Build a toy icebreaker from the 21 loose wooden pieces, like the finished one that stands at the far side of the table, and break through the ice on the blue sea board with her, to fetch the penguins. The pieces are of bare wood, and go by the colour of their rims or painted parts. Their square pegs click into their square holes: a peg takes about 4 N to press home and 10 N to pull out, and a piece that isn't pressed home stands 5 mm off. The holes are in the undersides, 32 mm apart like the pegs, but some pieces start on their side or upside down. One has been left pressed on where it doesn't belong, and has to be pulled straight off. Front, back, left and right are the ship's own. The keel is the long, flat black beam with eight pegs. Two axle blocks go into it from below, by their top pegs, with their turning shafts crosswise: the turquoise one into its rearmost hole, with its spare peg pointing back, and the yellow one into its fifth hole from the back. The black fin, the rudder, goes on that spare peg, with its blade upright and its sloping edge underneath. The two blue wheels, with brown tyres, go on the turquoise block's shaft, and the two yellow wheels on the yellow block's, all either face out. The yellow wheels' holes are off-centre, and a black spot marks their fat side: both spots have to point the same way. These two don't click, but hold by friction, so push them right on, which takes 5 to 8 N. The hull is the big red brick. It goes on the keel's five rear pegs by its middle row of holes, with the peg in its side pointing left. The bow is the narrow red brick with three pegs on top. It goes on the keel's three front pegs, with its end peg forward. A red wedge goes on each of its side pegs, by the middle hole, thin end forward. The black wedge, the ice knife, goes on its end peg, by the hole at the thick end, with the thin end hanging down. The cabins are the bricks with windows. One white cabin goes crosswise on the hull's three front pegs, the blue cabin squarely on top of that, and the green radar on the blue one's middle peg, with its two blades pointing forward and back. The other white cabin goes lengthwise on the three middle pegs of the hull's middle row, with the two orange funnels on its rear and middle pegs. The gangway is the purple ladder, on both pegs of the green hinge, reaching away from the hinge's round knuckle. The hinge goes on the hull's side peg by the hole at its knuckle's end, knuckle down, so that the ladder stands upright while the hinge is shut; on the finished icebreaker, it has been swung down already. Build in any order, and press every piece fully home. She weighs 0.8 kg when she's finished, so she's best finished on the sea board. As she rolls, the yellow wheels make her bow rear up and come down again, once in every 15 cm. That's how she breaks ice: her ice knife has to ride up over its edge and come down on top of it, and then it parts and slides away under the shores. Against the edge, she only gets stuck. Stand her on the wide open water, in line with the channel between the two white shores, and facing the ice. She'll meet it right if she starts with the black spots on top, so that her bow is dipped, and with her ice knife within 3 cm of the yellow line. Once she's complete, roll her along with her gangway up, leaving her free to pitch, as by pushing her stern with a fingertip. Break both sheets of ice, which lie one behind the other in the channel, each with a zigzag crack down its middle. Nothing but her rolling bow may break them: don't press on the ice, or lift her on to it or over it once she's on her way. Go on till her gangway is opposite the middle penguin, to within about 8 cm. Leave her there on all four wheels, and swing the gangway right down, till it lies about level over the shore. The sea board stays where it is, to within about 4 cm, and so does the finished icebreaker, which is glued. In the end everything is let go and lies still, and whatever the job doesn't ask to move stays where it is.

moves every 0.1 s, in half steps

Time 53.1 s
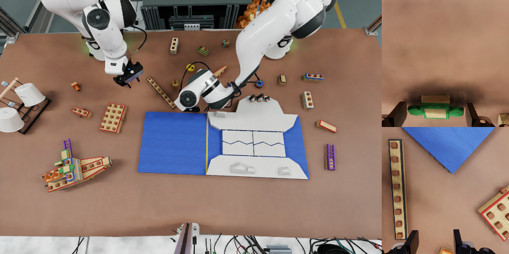C570 R425694376500600500425500434047e372566464 L498734390504582557400502505075e583610397

L509432445496500497482
L544414429494500499483
L581402422492502499494
L626392416488502500494
L660388416486504500494
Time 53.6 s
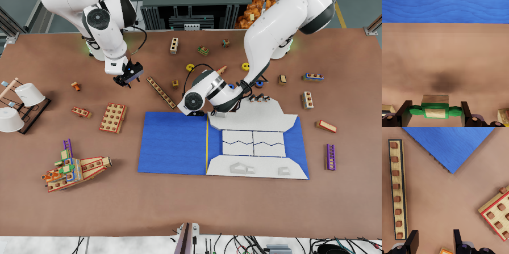C570 R425694376500600500425500434047e372566464 L502726379503584554400501505064e586606397

L686394420480504501490
L698402423476506501490
L700418426471506502490
L697432427467506504490
L695448429463506503490
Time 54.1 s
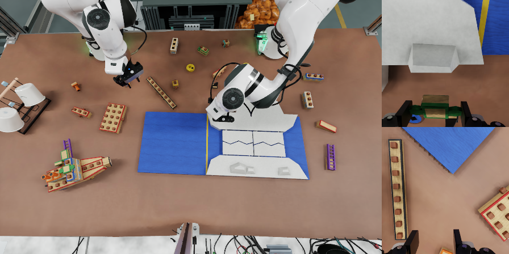C570 R425694376500600500425500434047e372566464 L536713359502592540400499507064e604586406

L695458429461506503490
L693466429459506505490
L693470429457506504490
L693472429457506504490
L693474429457506502490
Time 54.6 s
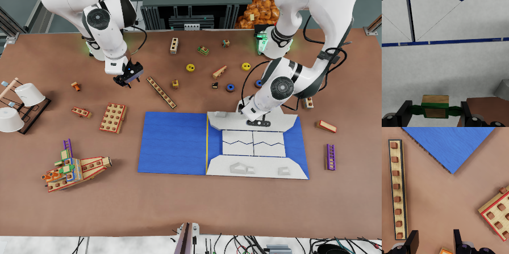C570 R425694376500600500425500434047e372566464 L569712342499599516401497510064e614576417

L691474431457506502490
L687474428458506500490
L685474428458506500490
L685472428460506501490
L683474427460506501490
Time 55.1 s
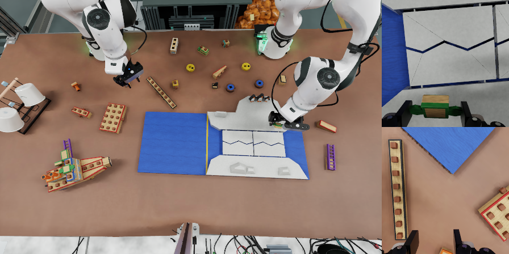C570 R425694376500600500425500434047e372566464 L603711326496599489401498514064e622572423

L683474426460504501490
L681476425460504501490
L678482423461502503490
L674498418465502503490
L671512414469502504490
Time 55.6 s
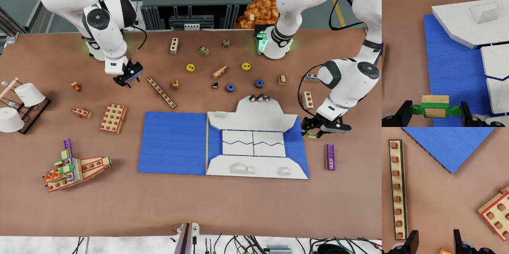C570 R425694376500600500425500434047e372566464 L634709313496594466401502517064e630573422

L661524408473502505490
L655530399475500507490
L636530401479500507490
L619530409481500508490
L587520425485500506490
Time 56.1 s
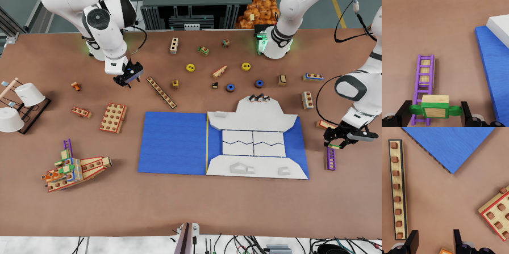C570 R425694376500600500425500434047e372566464 L663716301495589454402504518064e650584413

L561510437489500505490
L534496454491498505490
L519486466494500503490
L511482477
L510480483
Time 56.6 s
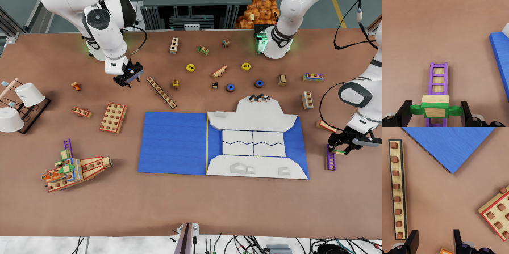C570 R425694376500600500425500434047e372566464 L668719295493587452402503518064e656589410

L512482485
L514482488
L513486490
L509492493
L502498498
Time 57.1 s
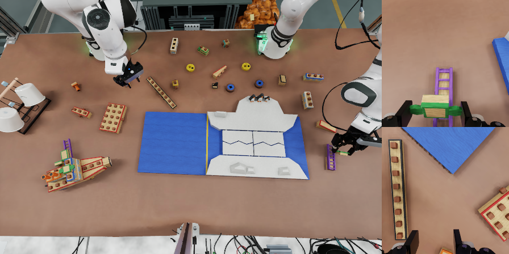C570 R425694376500600500425500434047e372566464 L670716294494586450402503518064e657589411

L496502499
L494504501
L496504501
L498502500
hold
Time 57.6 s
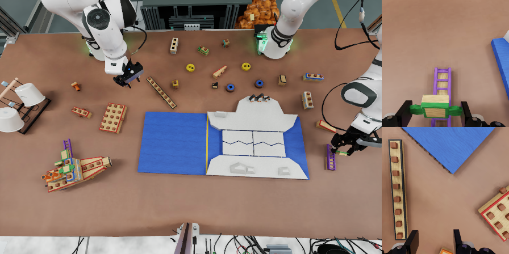C570 R425694376500600500425500434047e372566464 L669717294493586450402502518064e657589411

hold
hold
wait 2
L487494510504500499490
L473490521510500497490
L442476543523500497490
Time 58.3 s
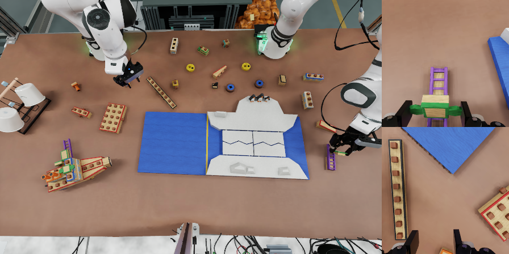C570 R425694376500600500425500434047e372566464 L667718294491588452402501520064e655588411

L419460566531498494490
L409442577535496493490
L410430587536496491490
L434438584528494490490
L461454578522494489490
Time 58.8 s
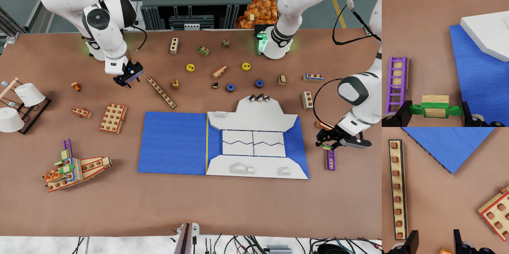C570 R425694376500600500425500434047e372566464 L648711302491595470402497522064e640580413

L492474561513494490490
L510488548509494491490
L517494537505494493490
L518494531503494492490
L516492528503496492490
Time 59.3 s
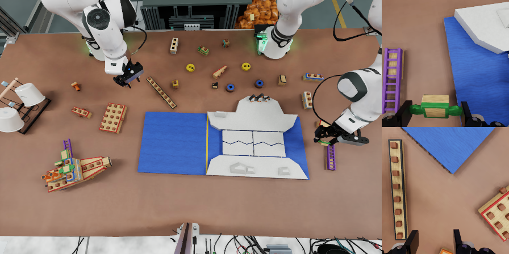C570 R425694376500600500425500434047e372566464 L647710305492596474402498521064e637578416

L513490526503496494490
L509488523501496494490
L506488519
L502490512
L499494504
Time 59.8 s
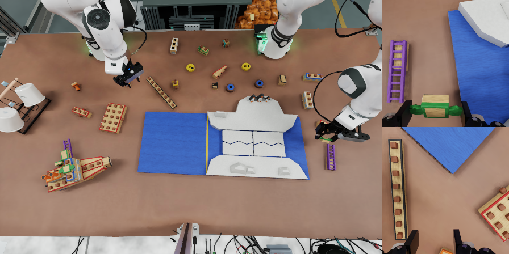C570 R425694376500600500425500434047e372566464 L649709309495597475402500519064e636576418

hold
L501504494
L501506494
L501506494
L501506494
L501506494
L501506494
L501506494
L501506494
L513510481496500501490
R500500500 L526514469490500503490
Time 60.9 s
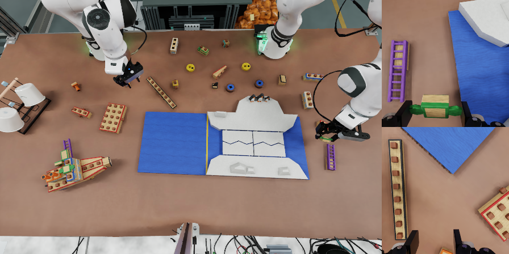C570 R425694376500600500425500434047e372566464 L649708309496596474402501519064e637576418

R500500500 L556522441479500505490
L582530418471500508490
L591532405466502512490
L590536399466502512490
L568528412472502512490
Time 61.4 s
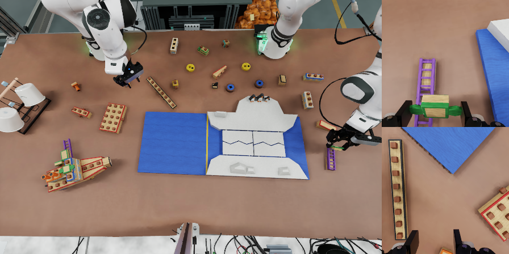C570 R425694376500600500425500434047e372566464 L664714298495591458402503518064e646583412

R500500500 L546518423478500511490
L522506444485500510490
L505494460489502507490
L496488471493502505490
L493486479495502505490
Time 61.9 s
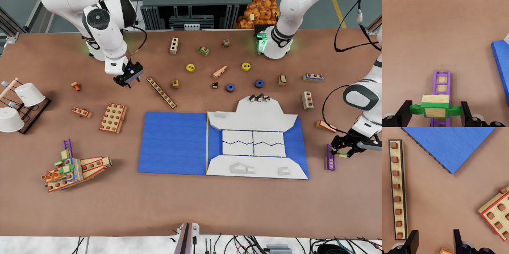C570 R425694376500600500425500434047e372566464 L669717292492588452402501518064e655589409

L494486483495502505490
L496488485
L497492490
L501498494
hold
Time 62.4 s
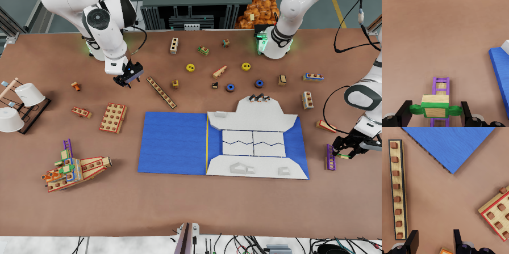C570 R425694376500600500425500434047e372566464 L668715290491586450402500518064e655589410

L498504500
L496502499
L496500501
hold
hold
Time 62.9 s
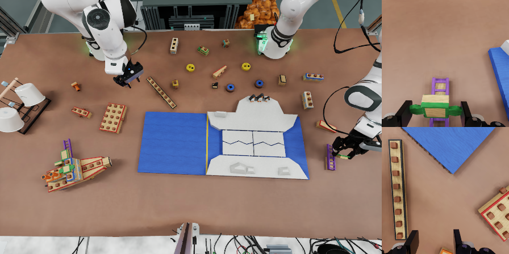C570 R425694376500600500425500434047e372566464 L668715290490586451402499519064e656590409

hold
hold
L509500507505504493490
L519502511508508485490
L540506521518518470490
L559506530526528457490
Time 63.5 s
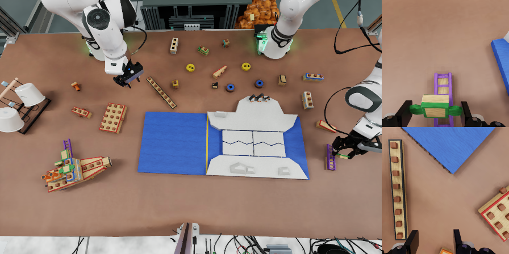C570 R425694376500600500425500434047e372566464 L671718291493589455403504525064e654590408

L577502541535538446490
L589494546542542439490
L596492551549546438490
L600494552551546438490
L602496550554548441490
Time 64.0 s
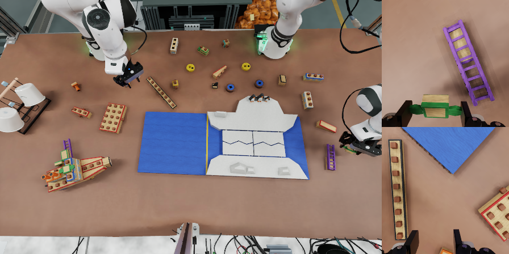C570 R425694376500600500424500434047e372566464 L685720300515597482422523558064e644590403

L607502548558550443490
L609508543561552448490
L610514537563552452490
L605518528560548458490
L598518523555542463490
